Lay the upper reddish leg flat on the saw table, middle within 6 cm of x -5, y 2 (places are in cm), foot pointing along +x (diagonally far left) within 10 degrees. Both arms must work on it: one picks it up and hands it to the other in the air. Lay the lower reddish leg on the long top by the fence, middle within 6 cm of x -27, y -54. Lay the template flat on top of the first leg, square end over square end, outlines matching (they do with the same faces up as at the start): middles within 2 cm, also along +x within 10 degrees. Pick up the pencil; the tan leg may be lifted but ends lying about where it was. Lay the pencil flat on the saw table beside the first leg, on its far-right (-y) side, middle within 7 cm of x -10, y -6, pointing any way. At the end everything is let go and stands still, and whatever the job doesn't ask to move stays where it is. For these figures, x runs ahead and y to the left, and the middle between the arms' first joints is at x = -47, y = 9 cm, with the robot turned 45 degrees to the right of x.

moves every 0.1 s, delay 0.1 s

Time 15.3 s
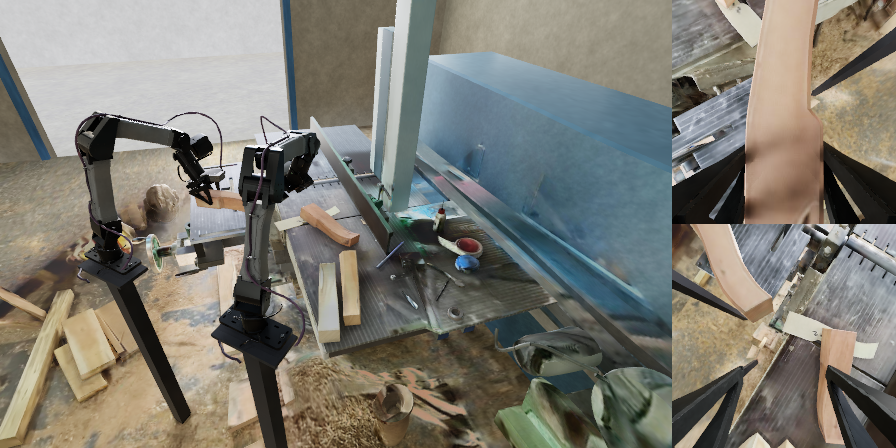C536 R465670518466589532568499573082 L393683533547587483482491402057

R574529506503504503500 L496498521508449501490
R569523507504503503500 L495496524509448501490
R564519507505503502500 L494494526511447500490
R549516505503501502500 L493493527512446500490
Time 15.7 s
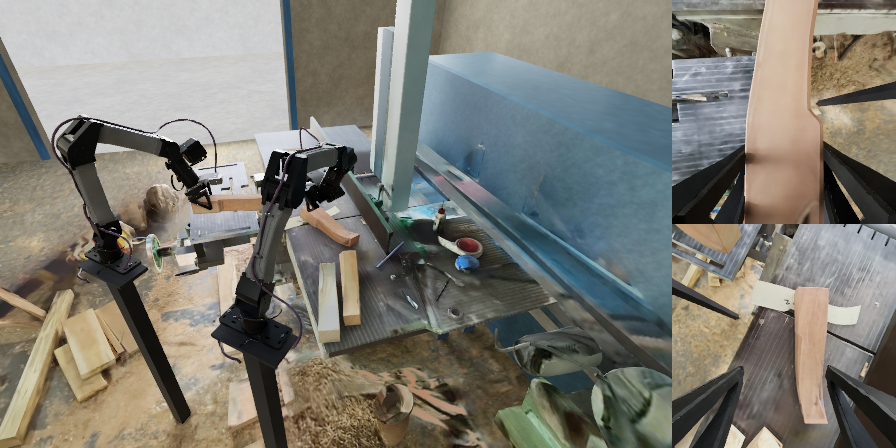C536 R490679519469588536575499567082 L390686530544590501524490404057

R536515501502500503500 L492492527513445500490
R523512501501499504500 L491491529513444500490
R513511500500499504500 L490490529514444499490
R505508500500499504500 L488489529515443499490
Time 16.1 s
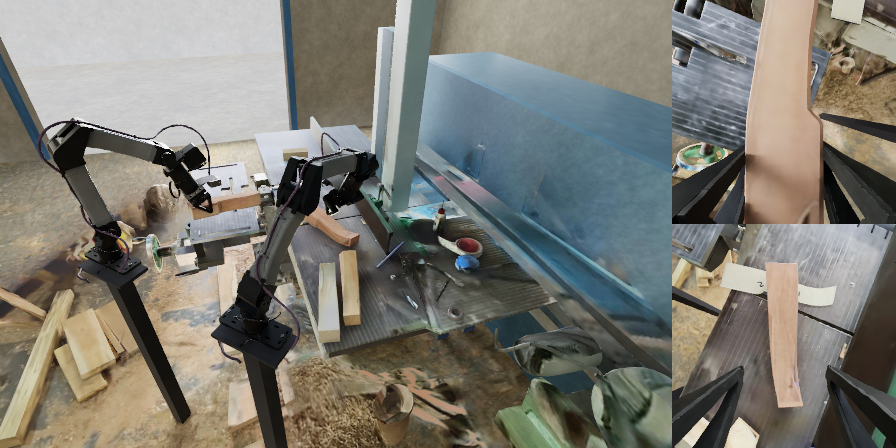C536 R505682520471587540577497564082 L388688528533593518564493423057

R501507499499499504500 L486489528515443500490
R499506500500499503500 L484489526516443501490
R498506501500498503500 L481490526515442502490
R498507500500499503500 L481493526515442503490
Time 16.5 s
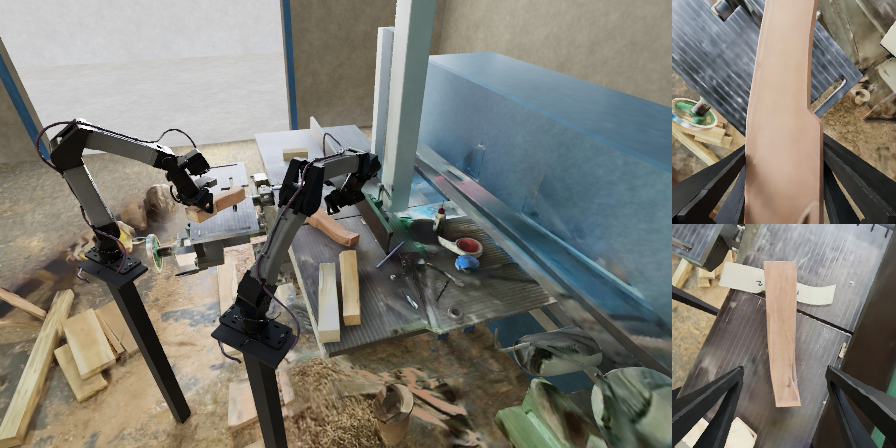C536 R505683520470587539577497564082 L385689527518594530591495460057

R499506500500499503500 L481495526516443504490
R499506500499499503500 L481503525517449505490
R499505500 L480511524517454506490
R500502500 L483518524517468506490
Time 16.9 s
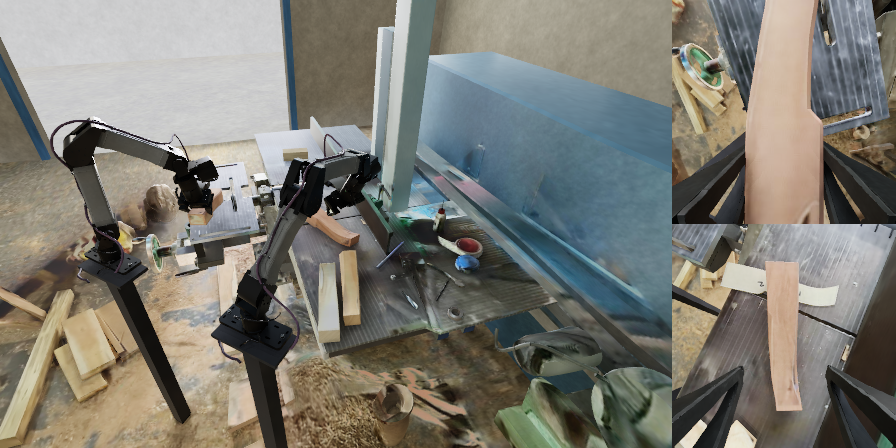C536 R505684520468586539576499565082 L382693526499595532600499506057

L486521525518479505490
R501497500 L490515526519488505490
R501498500 L491513525518493505490
L491508522515495506490
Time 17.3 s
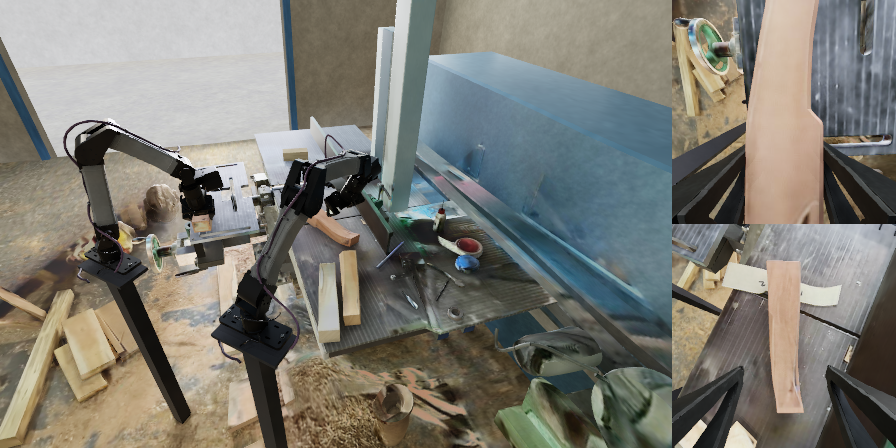C536 R504685520467586538576500565082 L381700527492593535597499525057

L489505519513496507490
L489502517511496507490
L488502516511497508490
L488502516511497508490
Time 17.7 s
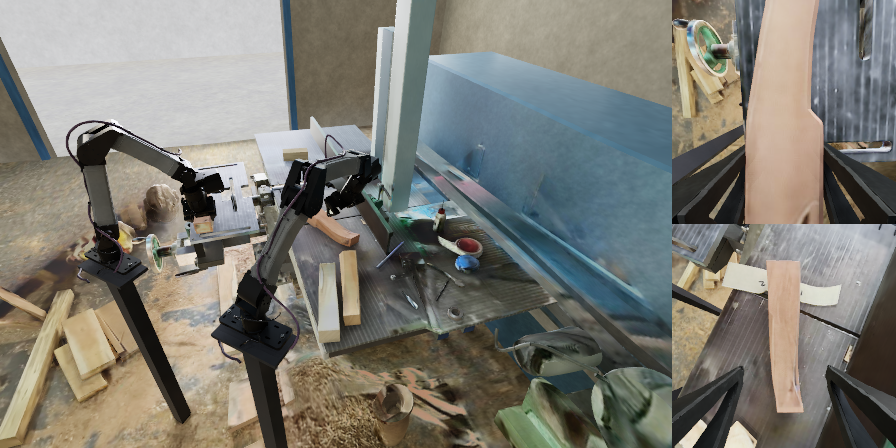C536 R504684520467586538576500565082 L382701528492593537597498526057

L487502516510497508490
L487500515510497508490
L488497513509498506490
L490495512508498505490
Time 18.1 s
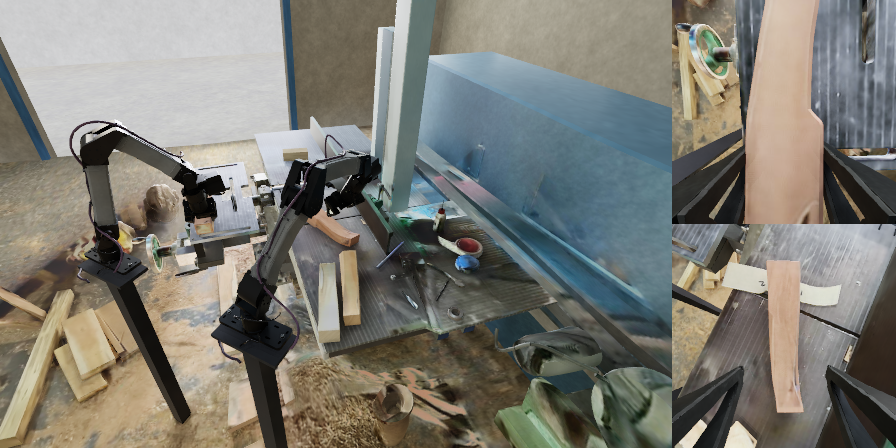C536 R504684520467586538576500565082 L381703530490592539596499527057

L491494511508498505490
L494493511507499504490
L495493510507499503490
L496493508505499503490
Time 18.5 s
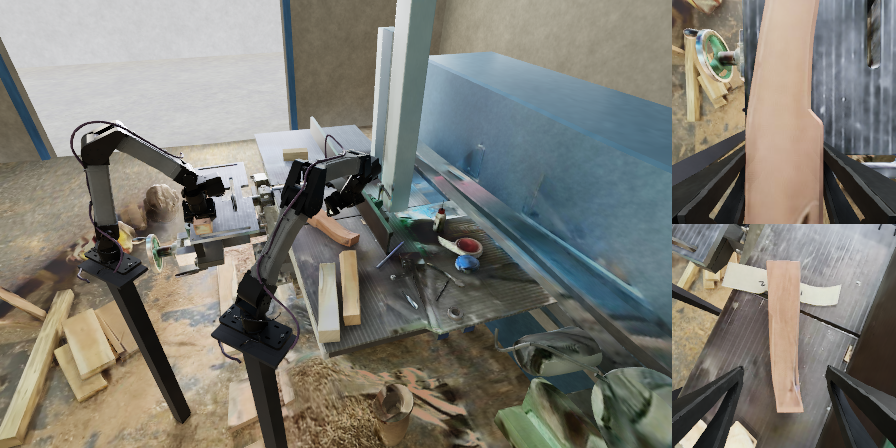C536 R504684520467586538576500565082 L380703531488590542596500528057

L498495506504500502490
L499496504
L501497502
L502497501
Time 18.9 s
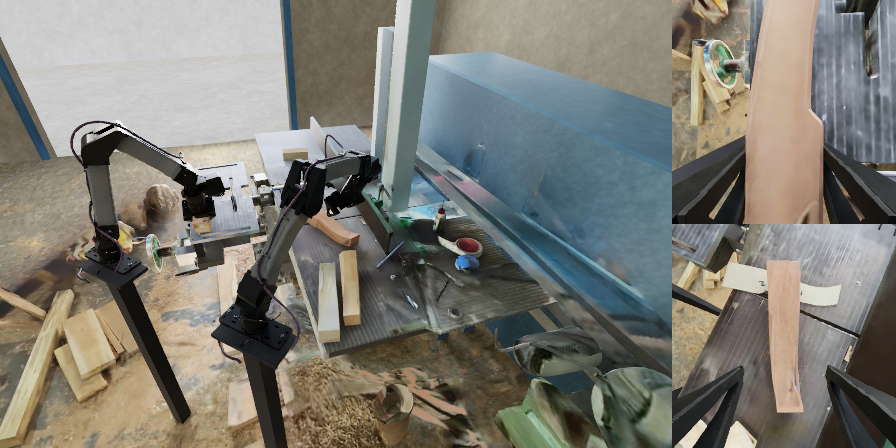C536 R504684520467586538576500565082 L378702532485588545596502528057

L502498501
L502498500
L503498500
L503498500
L503498500
L503498500
L502499500
hold
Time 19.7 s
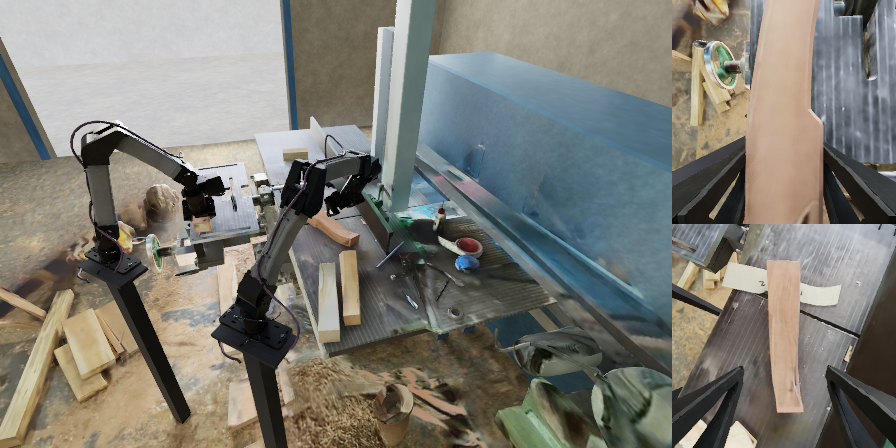C536 R504684520467586538576500565082 L378702533485588545596502528057

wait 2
R500508500 L501503500
R499518501 L501507500
R497536501 L501512500
R496549502 L500516499
R494551507 L499519498
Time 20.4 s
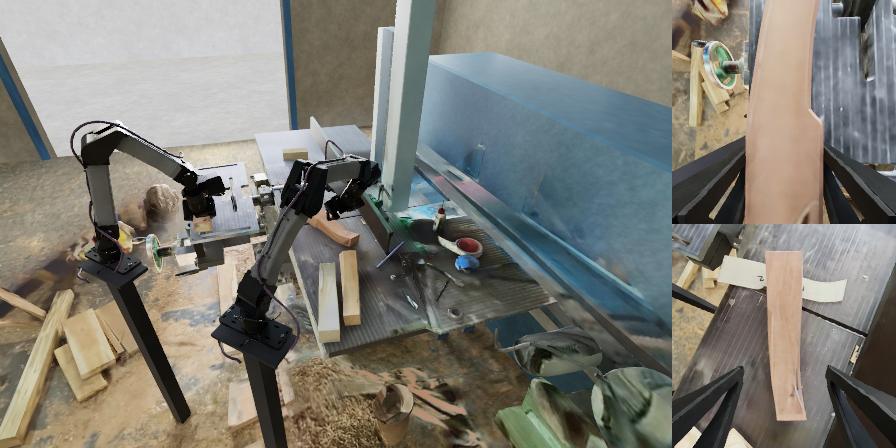C536 R504691519466586538576501565082 L379702533486588546596501528057

R494548513 L496521497
R492543516 L495518496
R489541515 L495514496
R490535510 L496511497
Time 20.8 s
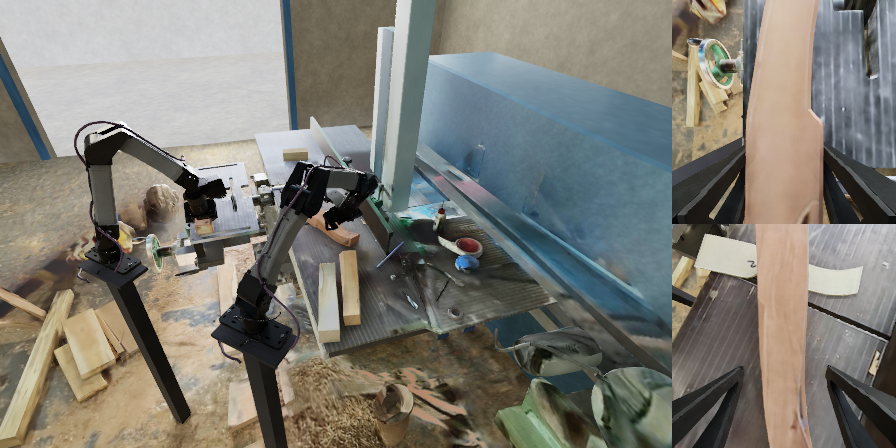C536 R503701522467586540576499565082 L380705533486588546596500528057

R492530506 L495511497
R495523502 L495511496498500502530
R496520500 L494511496498500502530
R495518498497501501500 L494510496498500502526
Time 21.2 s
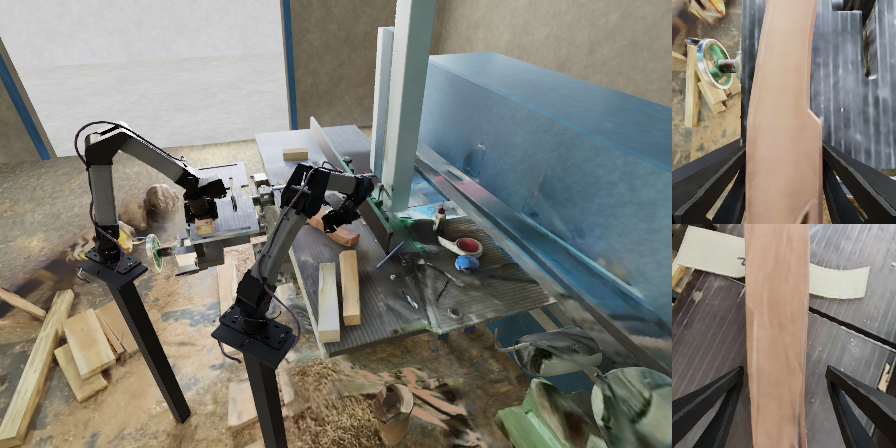C536 R502705525468585541576497565082 L380705534487587547596499528071

R494518497497501501500 L494511493496500502500
R494518496496501502500 L495510493496500502500
R493517495496501502500 L498506494496500501500
R495514496497500501500 L500503495
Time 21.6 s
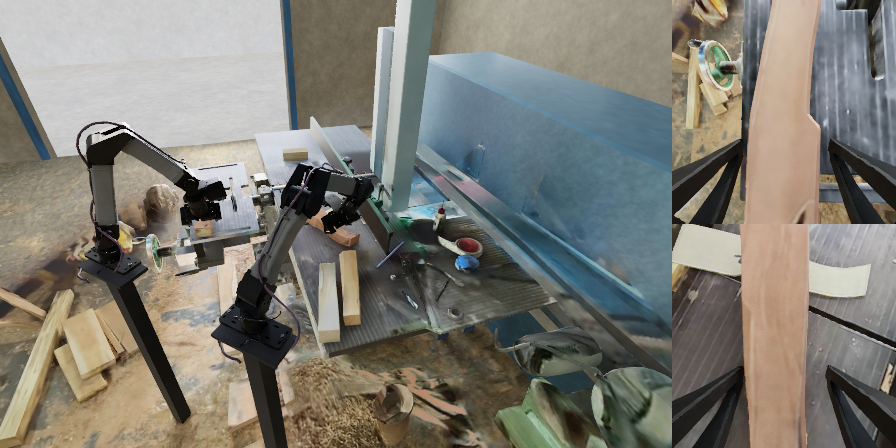C536 R501707525468585541576497565082 L379707534485587547596501529085

R496510497 L500502496
R499505499 L500502497
L499501497
L499501498
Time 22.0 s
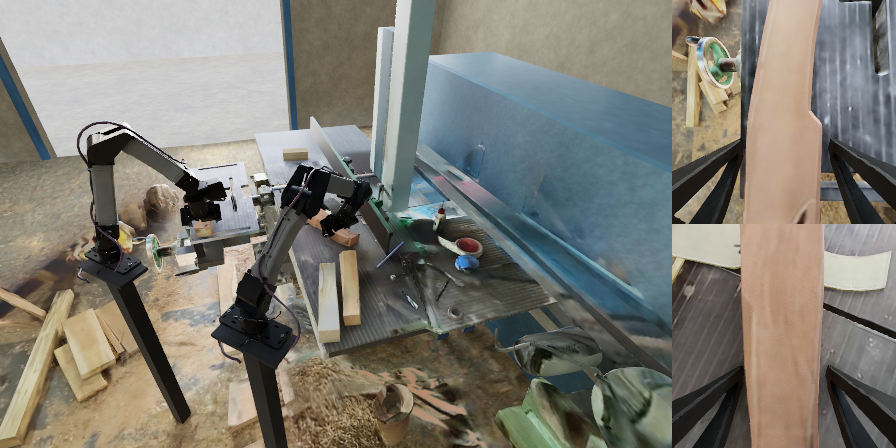C536 R500710525468586539576499565082 L379707533486588546596501528085

hold
hold
hold
hold
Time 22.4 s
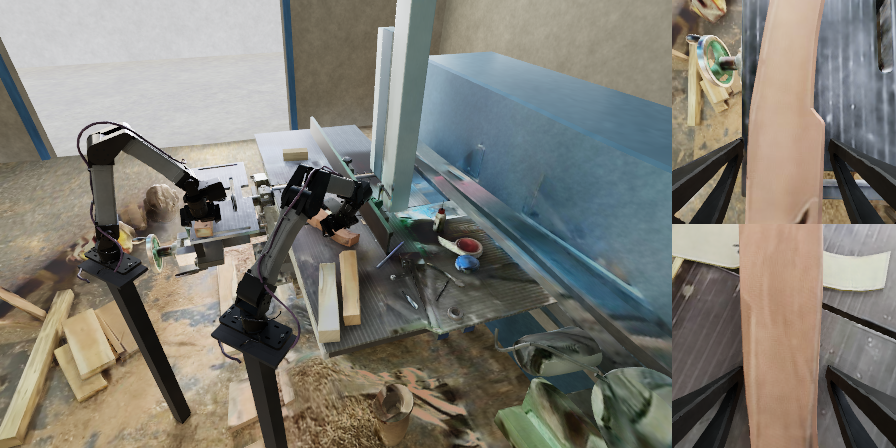C536 R500710525468586539576499565082 L379707532486588545596501528085

hold
R500499500500500500460
R500499500500500500460
R500499500500500500460
R501499500500500500460
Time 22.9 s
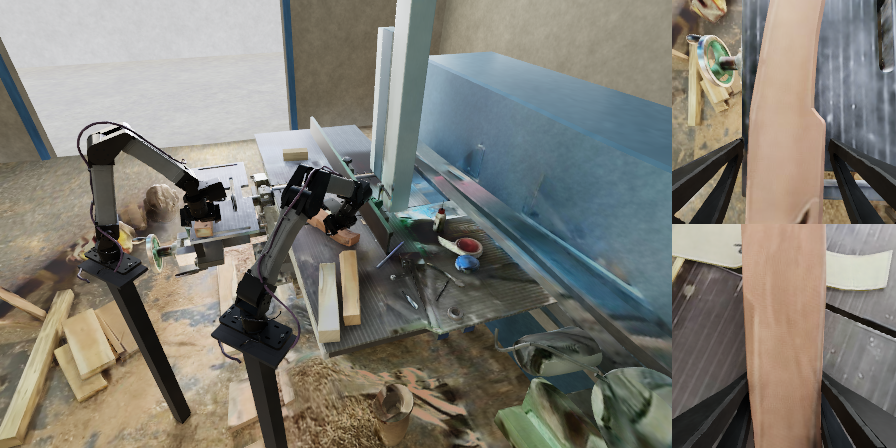C536 R500710524468586539576500565052 L379708532485588545596501528085

R501499500500500500460
R501499500500500500460
R501493501502500501490 L502491497
R500488501503500503490 L503484493
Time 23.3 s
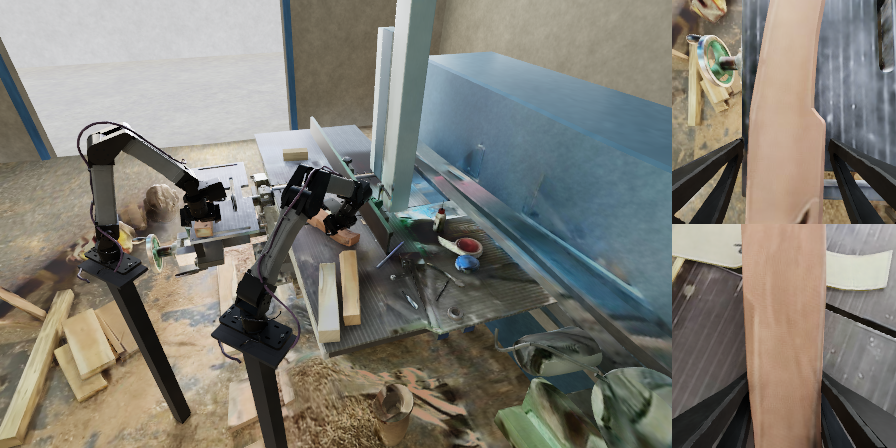C536 R500710524468586539576500565052 L379708532485588545596502528085

R501474499503500503490 L506467485
R501461499504500503490 L511451480
R505448497503503503490 L505442480503502497500
R512436498505507501490 L495441482503504497500
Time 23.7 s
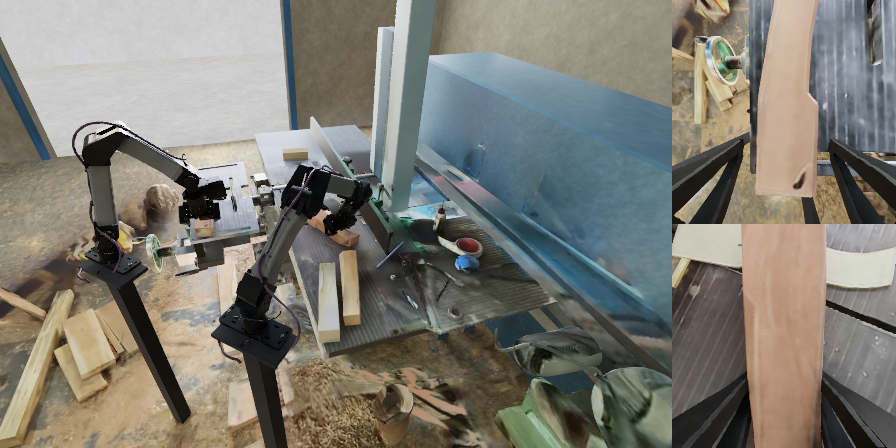C536 R499710523466587537577503564052 L381700528485588544596503527085

R525438500507517499490 L477453489502507500500
R535442502509526497490 L468461496502509501500
R543451503510534496490 L463469500502513502500
R546463503510538496490 L460474502502515504500
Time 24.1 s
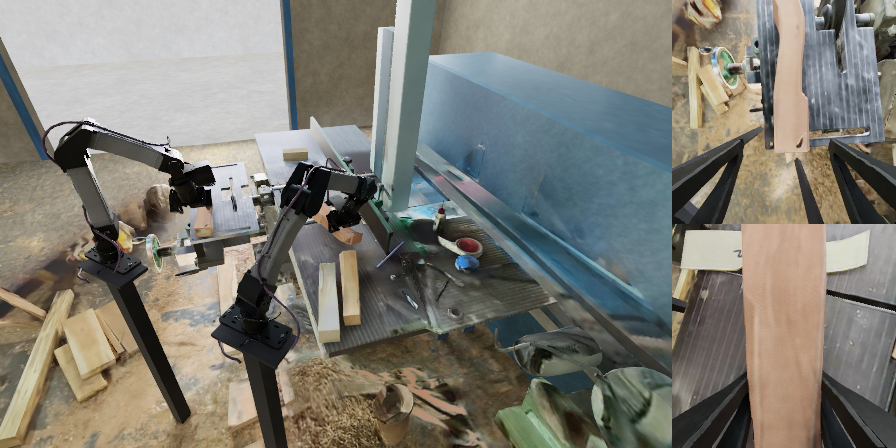C536 R505704518471588538586507551052 L376686525492588547598498521085

R546474508510537495490 L463476502502517504500
R546478513510535494490 L466476502502518503500
R538484522510525493490 L466476502501519502500
R531490529511516492490 L466475501501520502500
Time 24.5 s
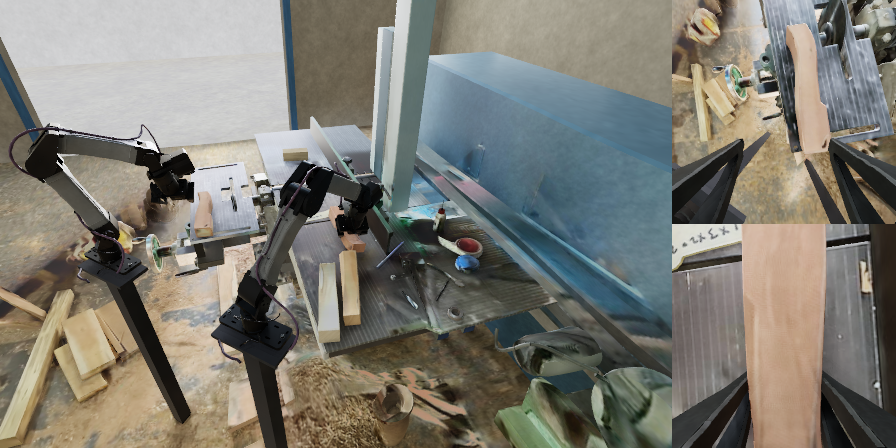C536 R514708514485590541598508518052 L364678526496587550600499509085

R524495529511509493490 L467476501501521502500
R518502525509505494490 L469477500501522502500
R514502520508503495490 L473481499501521502500
R510503515506502496490 L477482498500521502500
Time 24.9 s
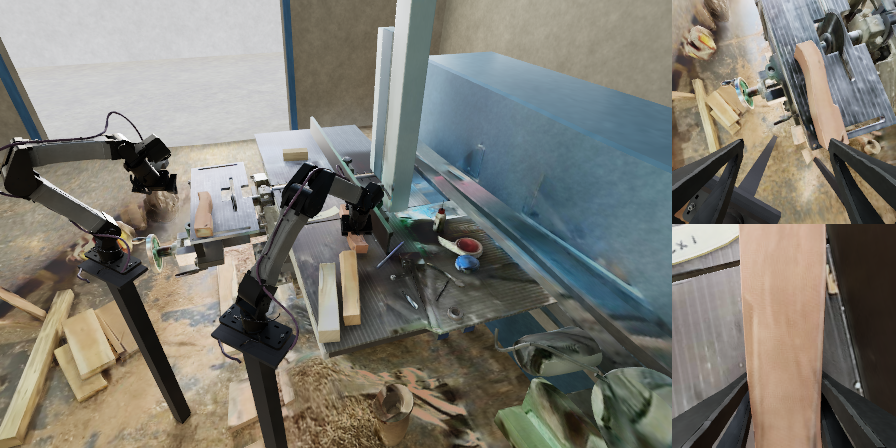C536 R519710518494589546600503508052 L351670528502586551600499497085

R508501512505501497490 L483486497500520501500
R505500509504501498490 L488486498501518500500
R505500509504501498490 L495486499502516499500
R504500508504501498490 L499485500503514498500
